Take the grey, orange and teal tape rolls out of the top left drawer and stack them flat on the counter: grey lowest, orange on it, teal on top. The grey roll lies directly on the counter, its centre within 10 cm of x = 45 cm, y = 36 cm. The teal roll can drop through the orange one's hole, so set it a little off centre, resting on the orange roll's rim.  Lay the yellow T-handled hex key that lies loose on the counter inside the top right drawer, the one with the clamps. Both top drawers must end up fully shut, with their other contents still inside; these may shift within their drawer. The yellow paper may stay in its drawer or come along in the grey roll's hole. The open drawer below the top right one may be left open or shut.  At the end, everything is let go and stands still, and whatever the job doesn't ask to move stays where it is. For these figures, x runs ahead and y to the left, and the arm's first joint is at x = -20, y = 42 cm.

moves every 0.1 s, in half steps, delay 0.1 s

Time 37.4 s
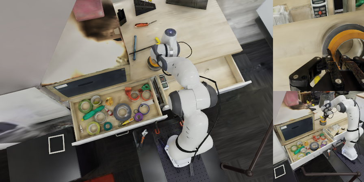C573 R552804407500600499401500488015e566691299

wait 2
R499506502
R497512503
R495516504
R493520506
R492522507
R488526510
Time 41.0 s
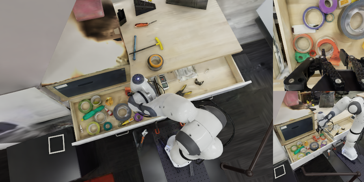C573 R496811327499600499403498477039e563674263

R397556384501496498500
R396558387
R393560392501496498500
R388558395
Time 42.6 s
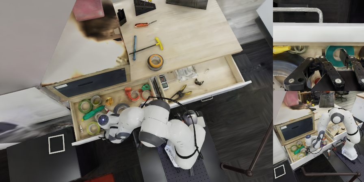C573 R449851281499600497404499471039e523698273

R499490511
R504492507
R507492502
R509492502
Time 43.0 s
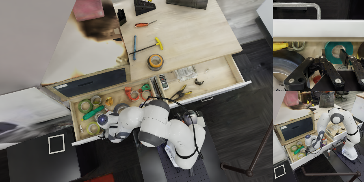C573 R448851282499600499404499471039e523698273

R508492500
R508492500
R508494500
R508496500
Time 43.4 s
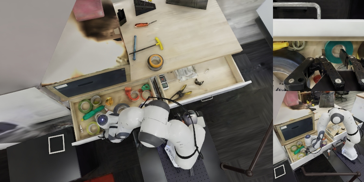C573 R449850283499600499404499471039e523698273

R508498498
R506500498
R506500498
hold
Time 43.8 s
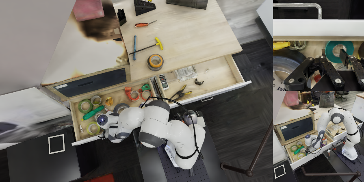C573 R449850283500600499404500471039e523698272

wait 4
R498506501
R497512503
R495518504
R493522504
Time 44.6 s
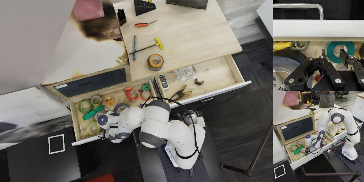C573 R450850283500600499404500472039e523697272

R492522502
R492522500
R491520498
R489520499
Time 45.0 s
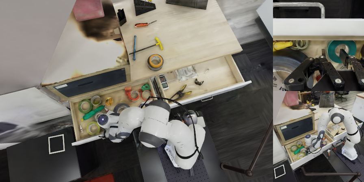C573 R451851283501600499404501472039e523698273

R487516500
R486512502
R488508501
R490502503
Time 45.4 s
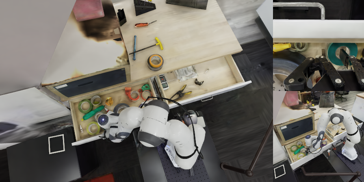C573 R450853283500600499404500471039e522699273

R494500502
hold
hold
hold
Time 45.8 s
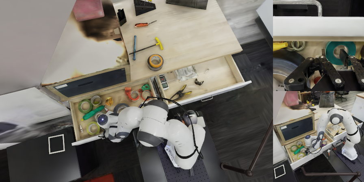C573 R449853283500600499404499471039e521700273

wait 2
R504506499
R504514499
R502522499
R502528499
R498524499
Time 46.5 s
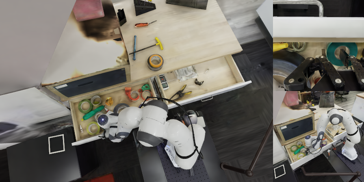C573 R449855283500600499404500471039e521701273

R496516499
R496508499500500500462
R494502502500500500462
R496500501500500500465
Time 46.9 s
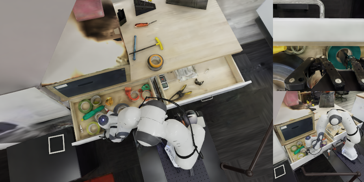C573 R449857283500600499404500471025e520702274

R498502501500500500475
R500502500500500500477
R500502500500500500477
R500502500500500500477
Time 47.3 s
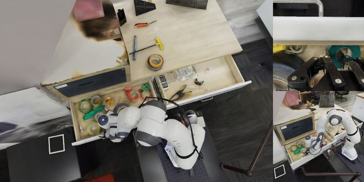C573 R449856283500600499404500471024e520701274

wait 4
R500476500
R500450500
R509414504
R521382508
R549346517
R576322524
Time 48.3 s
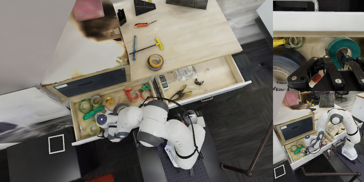C573 R447847285499600500404499472024e526696273

R605318538
R625324551
R646350565
R657374575499494496490
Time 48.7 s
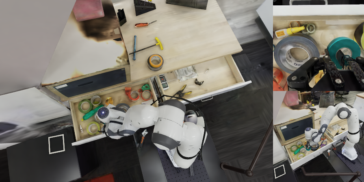C573 R456824294499600500404499474024e541683269

R665400585499494498490
R664418590
R662428592
R658432591
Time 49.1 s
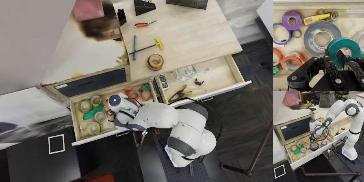C573 R479811313500600501404500473024e558675263

R654432590
R649432590496496501490
R647432588496496501490
R642434588496494501490
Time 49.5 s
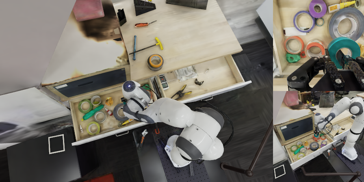C573 R497804329501600501404501474024e566672260

R636436587496494501490
R629438591494494502490
R616444604494494502490
R607448617497494503490
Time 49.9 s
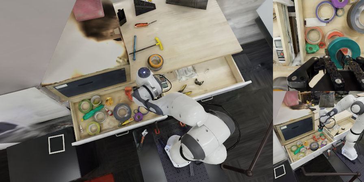C573 R517797346501600501403501474024e571672259

R591460632496494501490
R580472643494492502490
R560488655494492500490
R546500666494492500490
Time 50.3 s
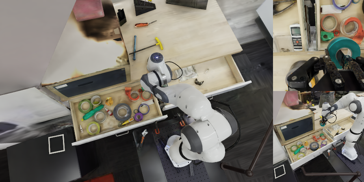C573 R531790367500600503403501474024e571673266

R535508671492492502490
R528512675492492502490
R523516662491494505490
R519520651493494504490
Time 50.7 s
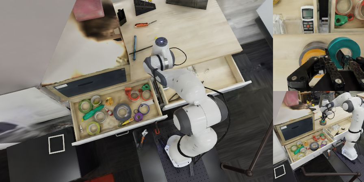C573 R539792394502600502404503474024e566681284

R509532608493494506490
R500540573493494506490
R494542535493494506490
R489536514493494506490
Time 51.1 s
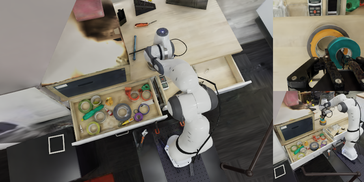C573 R541799405504600501404504474024e564688295

R488518503494494508490
R490504501496494509490
R490494501496494509490
R492490500498494509490
